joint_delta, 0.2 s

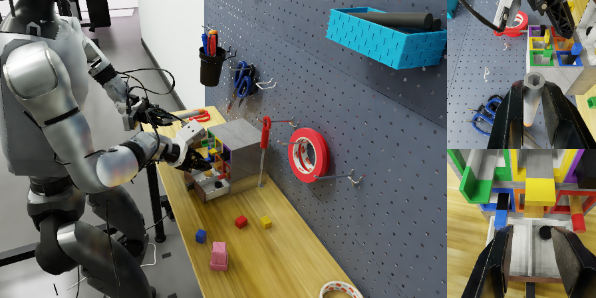R joints -31 -14 54 5 45 19 -43, 292 17 82, 77 26 -58, 32 -95 -1, 34. L joints -11 66 -54 15 53 -16 61, 218 143 150, 67 -74 0, -1 -1 -100, 15. Camera 162 -711 605, 20 81 -55, 97 -24 0

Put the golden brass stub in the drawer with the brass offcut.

R499500494500503504497501 L500500500500500500500485
